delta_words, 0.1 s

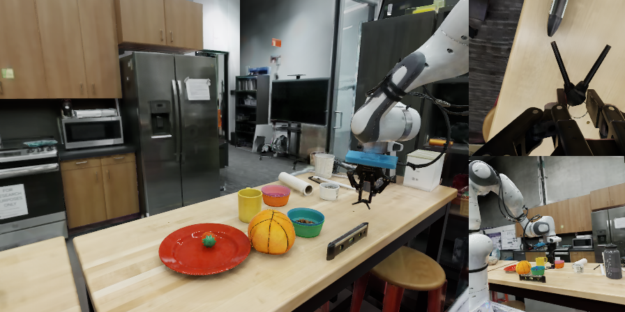R 438 360 866, -1 100 2, -82 -2 58, 27. Camera 459, 0 24 97, 100 0 0

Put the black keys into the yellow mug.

R left 37 up 48 near 3 tipaway 4 cw 1 tipright 4 close 27
